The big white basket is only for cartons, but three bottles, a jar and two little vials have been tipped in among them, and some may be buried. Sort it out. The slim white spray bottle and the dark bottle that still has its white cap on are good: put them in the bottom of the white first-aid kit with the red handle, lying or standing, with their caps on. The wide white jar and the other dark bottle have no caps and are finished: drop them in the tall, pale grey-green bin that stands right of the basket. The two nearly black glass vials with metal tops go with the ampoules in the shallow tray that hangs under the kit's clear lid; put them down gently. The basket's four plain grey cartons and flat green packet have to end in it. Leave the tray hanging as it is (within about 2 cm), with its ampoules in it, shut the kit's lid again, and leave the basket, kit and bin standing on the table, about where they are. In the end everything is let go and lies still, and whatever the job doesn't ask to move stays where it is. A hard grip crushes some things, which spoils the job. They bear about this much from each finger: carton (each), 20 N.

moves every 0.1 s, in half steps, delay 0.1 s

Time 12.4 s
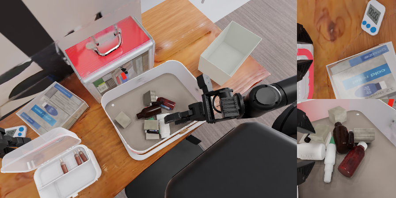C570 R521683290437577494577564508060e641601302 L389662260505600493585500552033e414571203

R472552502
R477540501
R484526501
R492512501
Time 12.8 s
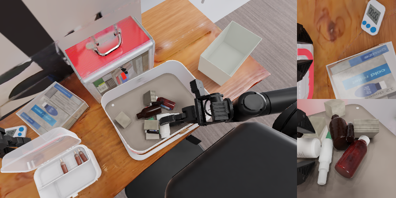C570 R517690290436577494576564508060e641612295 L389662260505600493585500552033e414571203

R499506502
hold
hold
R500502500500500500494 L494474508505500504500
R500502500500500500494 L487446518510500507500
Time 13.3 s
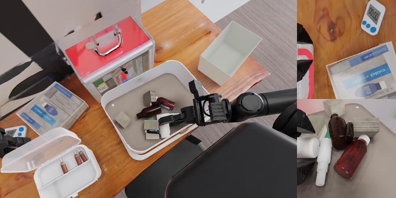C570 R517690290436577494576564508059e640613295 L389660260504600493586500552033e414570201

R500500500500500500488 L484416523517500510500
R500500500500500500488 L485400521521500512500
R500500500500500500488 L501400506526498516500e509458405
R500500500500500500488 L518408488529500518500e512476373
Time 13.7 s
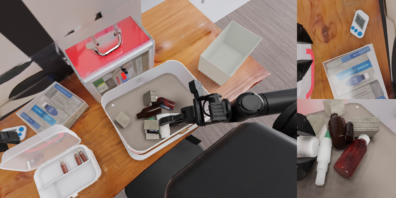C570 R517690290436577494576564508044e640613295 L387639264493599511585500553033e415566186

R494484505500500500488 L536434467527502517500
R490470510500500500488 L551450467528502515500
R486438517502500501494 L561466463525502513500
R488416521502500501494 L564474462525502513500
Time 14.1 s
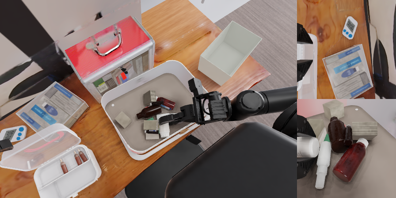C570 R516685291437577494577564507043e640610298 L395630257483595527585501553033e419573165

R501394530505500496494 L589492475522520518500
R518384540509498491504e505400555 L616504490519538521500
R523404536510496493500e510410534 L620522525509552521500
R525434533510496490500 L613536555500558520500
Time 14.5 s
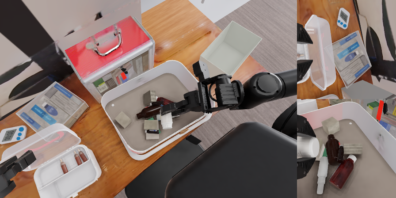C570 R518663299440580497579560510043e641599304 L416632256479588543595507532033e423585154

R530450527507498487500 L612540563497556518500
R525444533506500492500e516526464 L612540561501552516500
R547438558509498487500 L613542559502552511500
R568434586513496482500 L616544559501552508500
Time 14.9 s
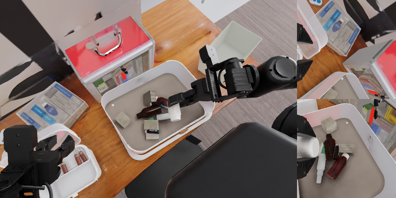C570 R529652307451587498586548516043e644598300 L441640273489584553597520489033e419572165

R579444609517498480500 L614542557501550506500
R584458612517500480500 L615542556500548500500
R587472609514500481500 L613540559498548499500
R588480608514498481500 L612540561498548499500
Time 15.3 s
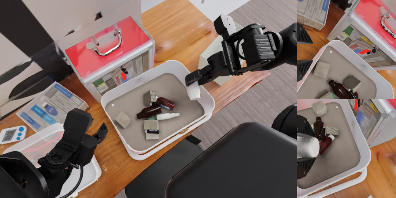C570 R545645325464593505591534522043e646598297 L462647284505584554588522459033e417562184

R591490607512498479500 L608538563494550498500
R592496605511498478500e503456517 L608540563491550496500
R593500604509498477500e500450520 L604538568486552495500
R595504601510496475500 L605540566482554494500e556494651
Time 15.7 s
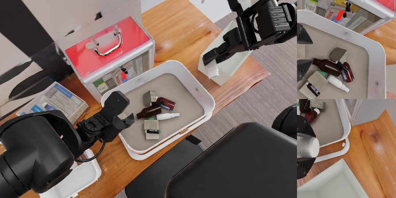C570 R566645349480597513595515528043e645592301 L489656298530587538562513423033e423557217

R597510602510496475500 L603538572484558496500
R594512602510496475500 L600542570485562494500
R591516600510496473500 L584542561489558492500
R589520599511496471500 L570540553491552491500
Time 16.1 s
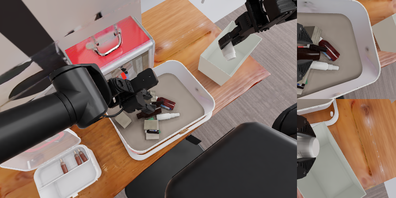C570 R584647368496598520595497532043e643587306 L507663308544589514525503403033e434560239

R573542580510496473500 L535524533495526496500
R557562561508496476500 L507508517e500532510
R529578528502498487500 L495500506e485526494
R509586504
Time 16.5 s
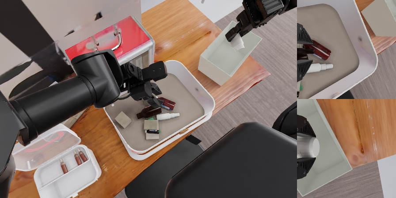C570 R596659382511596526592481533043e639583311 L512666312546588507514500401033e439567248

R504590495
R502588494
R501578496
R502570494 Le489518495
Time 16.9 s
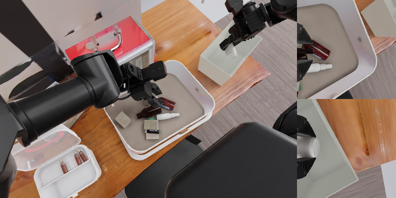C570 R596676382511596526593481533043e638583312 L512666312547588507514500401033e438569247

R501538496500498497520 Le487522493
R504512495500498497520 L504498498
R499500502500500500516
R497500500500500500506
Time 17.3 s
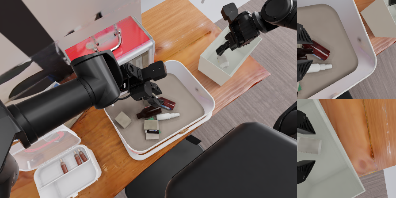C570 R596681381512596526592480533062e637583313 L512666312547588507514500401033e438571247

hold
hold
hold
hold
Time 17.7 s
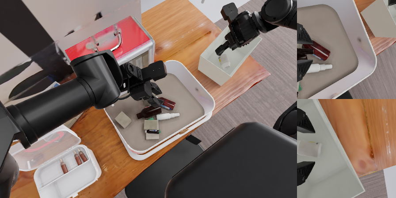C570 R596681381512596526592480533062e637583313 L512666312547588507514500401033e438572247

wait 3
L509534501500502497500
L519568504499502494500
L524576500
L522566501
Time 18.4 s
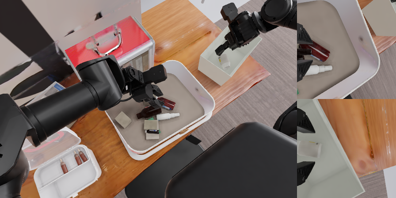C570 R596681381512596526592480534062e637583313 L515677313549587506513500401033e439579249

L516544504e506548505
L512530501e501542498
L509510501
hold
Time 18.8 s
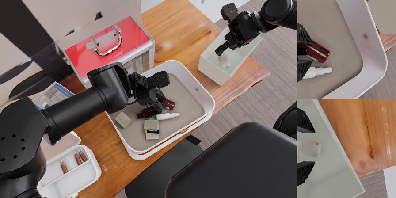C570 R596681381512596526592480534062e637583313 L517682313549587506513499401033e440585250

hold
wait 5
R500482500 L500500500500500500494
R500464497 L500500500500500500494
R487432493508500503514 L500500500500500500488
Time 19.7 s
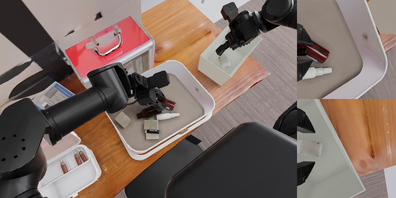C570 R596676380513596526592479533064e639584310 L517682313549587506513499401028e440586250

R477412488515498503514 L500500500500500500488
R444406475528494505511 L500500500500500500488e495518494
R424406462541492505500 L500500500500500500488e493520493
R405428444543486509500 L504482495500500497490
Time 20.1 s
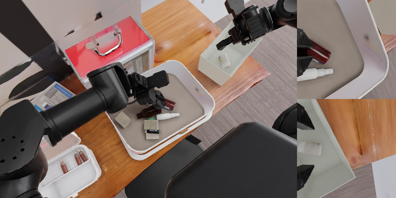C570 R588660375511589544591473531076e643589304 L517683313549587506514500401016e439586249

R397446438542482510500 L497466493498502499491
R391466429533478512500 L489436495500500500495
R388478427529476511500 L488412496502500501495
R389486428519474508500 L460406481516490502495
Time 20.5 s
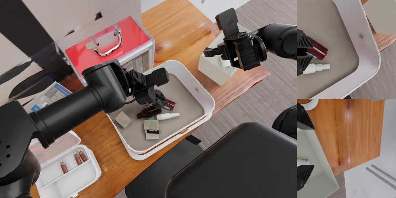C570 R563650361495573568588471537076e645593301 L515669311550586508515501401015e432581240

R387494424510468507500 L432414464526478501504e411460391
R391496429505466504500 L406438439529474504500e404478357
R391504426499464502500 L401454432531476505500
R391506429492458494500 L393472423530476507500
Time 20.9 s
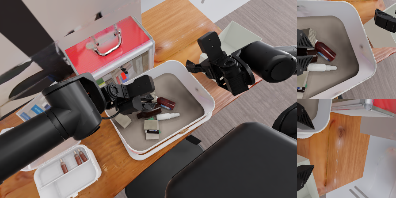C570 R540650346476572565577473557076e633581314 L495657300543583536534522409015e419576214

R394512428483454486500 L390482423527476507500
R394512436478452476500 L390490423521478508500
R393516440474448471500 L391490426519478511500
R400520450473446466500 L389494425513478512500
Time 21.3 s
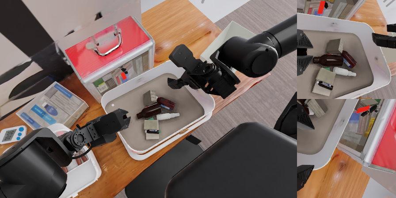C570 R519655330472588538546477586076e607560328 L471654285531578555547538420015e416580178

R411526456472446463500 L386498425509478511500
R424536465471446462500 L385500427506478512500
R459522488486470478500 L432500458503486507500
R485504507499494494500 L477500488
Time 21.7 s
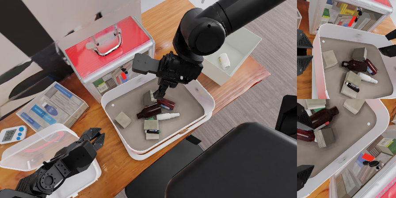C570 R508660324483597517516485598076e585549331 L455654274520577560554543427015e422586156

L493498500
L491500499
L490500500
L490500500
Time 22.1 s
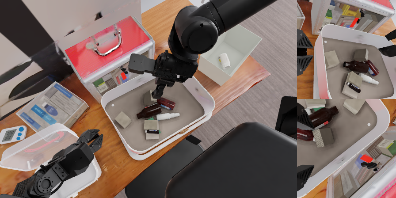C570 R508660324483597517516486598076e582548330 L455654274520577561553543427015e423587154

L491502499
L496502499
hold
hold
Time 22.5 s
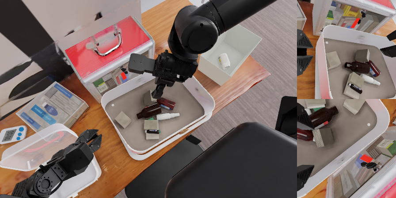C570 R508660324483597517515486598076e583549331 L454654274519577561553544427015e423587154

hold
hold
Re512526511
hold
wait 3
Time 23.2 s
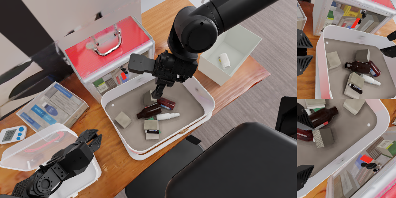C570 R507660324483597517515486598076e583551332 L454654274519577561553544427015e423587154

hold
hold
hold
hold
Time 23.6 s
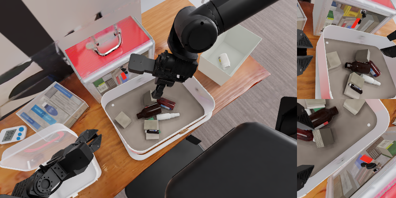C570 R508660324483597517515486598076e587553332 L454654274519577561553544427015e425588152

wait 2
R519500501499494509500 L470510481498496499500
R538500502496486516500 L442522461498490496500
R553502499490484520500 L414530445499482494500
R553498499491484523500 L404532435498482496500
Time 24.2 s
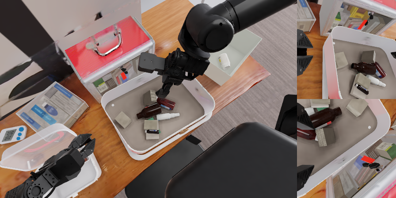C570 R513661325472595512508489599076e600558330 L444657267517577561557543430015e429590146

R551498497492486521500 L394532431495482496500
R547498497493486520500 L393530433494484498500
R543498499493488520500 L391530432487486493500
R541498498493488520500 L394532431481488486500
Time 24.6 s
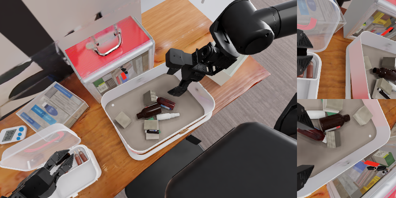C570 R523661326457590504497494600076e626572321 L423664253514580558566536434015e436592138

R538498498493488520500 L406528442478490479500
R537496497494490518500 L420528450474492474500e461494541
R521498495495496511500 L450516474485496487500
R504500495 L479504495
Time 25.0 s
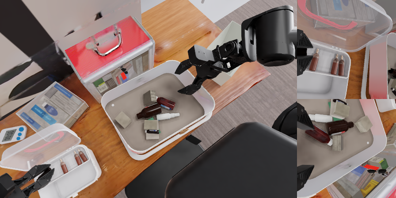C570 R531660326447585497490497600076e642588307 L407669243522586546573517434015e432591142

hold
hold
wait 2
Re499530494
Re495558486
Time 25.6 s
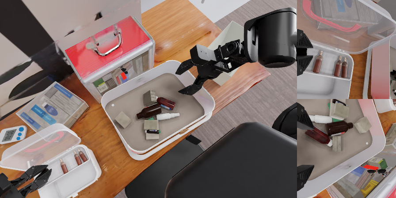C570 R531661326448585497490498599076e642591305 L407669243522586546573517434015e432592143

R493492500e492570484
R493494500e486574482
R498500496e481582479
R497504490e475588477
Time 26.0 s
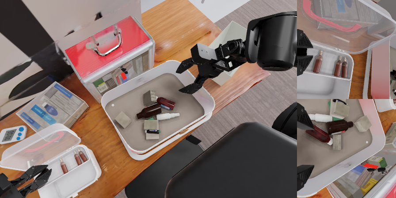C570 R531660326447585497490497599076e641602302 L407669243523586546573517434016e432592143

R493502493e468592477
R490500493e463588476
R490496493
R492494494
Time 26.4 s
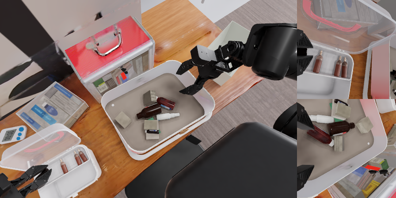C570 R531661326447585497490497599076e638612299 L407669243523586546573517434016e432592143

R497498500
hold
R500498503
R501498506
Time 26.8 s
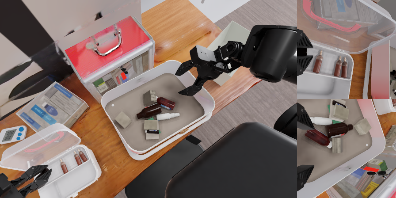C570 R530660325447585496490498599076e637615298 L407669243523586546573517434016e432592143

R501498506
R502500504
hold
hold
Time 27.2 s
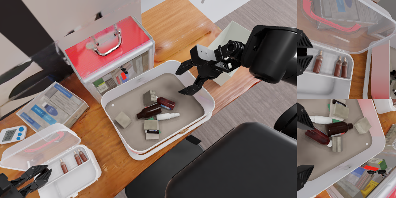C570 R530660325447585497490498599076e636616298 L407669243523586546573517434016e431591143

hold
R469508495501500498494 L499520502
R438518487503500500494 L496540502
R417516482503496500493 L500546497
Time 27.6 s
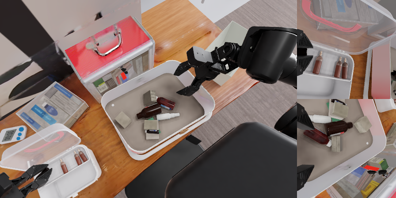C570 R523663324448586498491497600072e627620303 L407674244522585547573517433015e430591144

R415518481e408534552 L501538496500498497500
R410516482501496498500 L500528497
R411518483498496496500 L498522496
R446506493 L500510497498500499514
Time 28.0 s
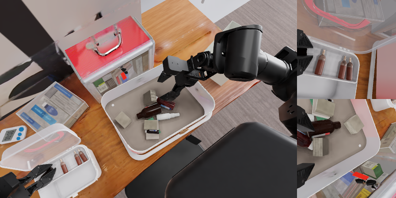C570 R508668319450586496488498599069e615624311 L407679244523585547573517434015e429591146

R482498504 L501504498498500499509
R498498503e505482514 L500502500500500500507
Re506482512
R503500510
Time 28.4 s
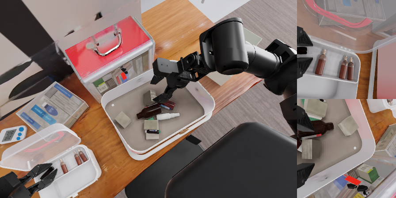C570 R505667320450587496488498599069e610622315 L407679244523585547573516434024e428591147

hold
hold
hold
hold
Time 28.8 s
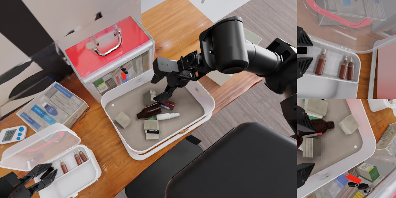C570 R506667320450587496488498599069e610622316 L407679244523585547573516434024e428591147

hold
hold
hold
hold
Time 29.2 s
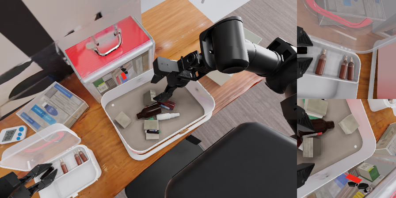C570 R506667320450587496488498599069e610621316 L407679244523585547573516434024e428591147

R490534500
R478566499496500499500
R484578491494498495500
R486570492e498498503
R487548493e498494506
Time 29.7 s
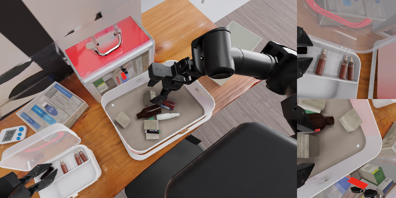C570 R501681320450587494488499599069e610622316 L407679244523585547573516434024e428591147

R495532496
R497514500
R497504500
hold
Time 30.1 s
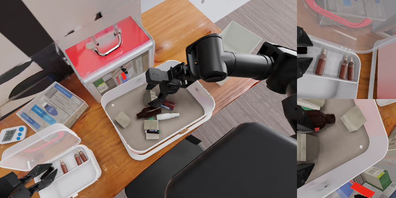C570 R500684320451587494488500599069e610621316 L407679244523585547573516434024e428591147

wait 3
R501500498499500502495
R501500498499500502495
R502500501500500500491
R500498500500500500491
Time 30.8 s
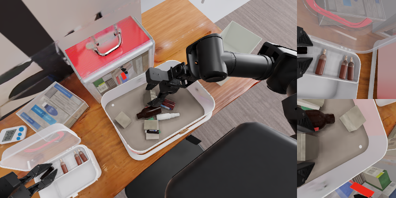C570 R500684320450587494488500599062e610621316 L407679244523585547573516434024e428591147

R500498500500500500491
R498498499500500500491
R498500499500500500491
R498500499500500500491
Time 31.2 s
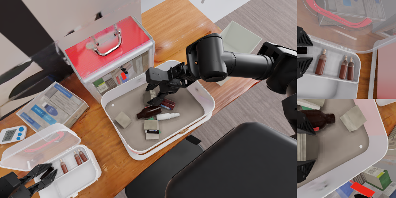C570 R500684320451587494488500599055e610621316 L407679244523585547573516434024e428591147

R503484502500500500495
R508468503501500498495
R516446516507494493495
R520434520512488487506e476450544
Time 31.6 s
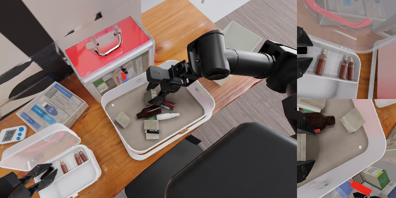C570 R503679320454588494486500599055e608617319 L407679244523585547573516434024e428591147

R532456541519478477500e471418561
R547484561525468466500
R556496565524468460500
R554496561522468462500
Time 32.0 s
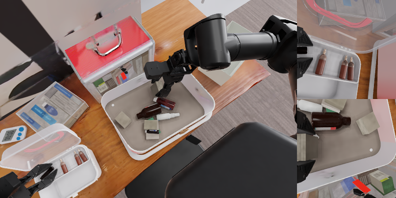C570 R511674328474597498465492593055e603602329 L407679244523585547573516434024e428591147

R554498561521468464500
R556498560519468464500
R542518548509474467500
R527540534504480471500
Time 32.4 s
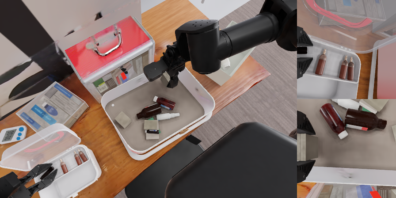C570 R521675338499600505443495582055e597588334 L407679244523585547573516434024e428591147

R516550519502490484500
R507550507502498494500
R504540501
R502530497
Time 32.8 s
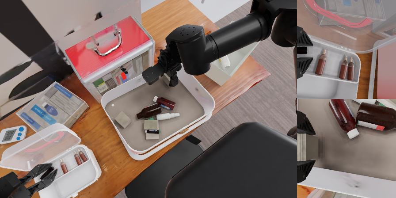C570 R523684340506600507439498579055e593587335 L407679244523585547573516434024e428591147

R502514501498500499514
R502504501500500500514
R502500501500500500511
R502500501500502500505
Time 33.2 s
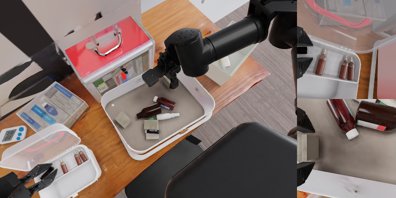C570 R523686340506600506439499579067e592589335 L407679244523585547573516434024e428591147

hold
hold
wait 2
R500486500
R500472500
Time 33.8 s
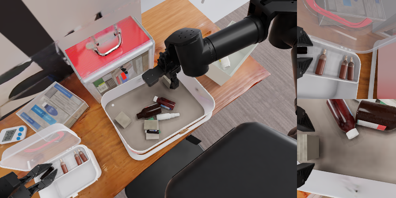C570 R523685340506600506440499580068e593587335 L407679244523585547573516434024e428591147

R496442499
R494420498500498503500
R469438468497510528500
R450468437494522550500
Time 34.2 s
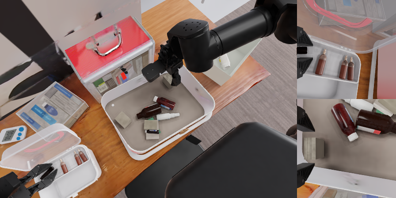C570 R520673338498600506442494582068e596587334 L407679244523585547573516434024e428591147

R447498403474524543500
R441510391457522533500
R441512404443520511500
R450510412433516494500
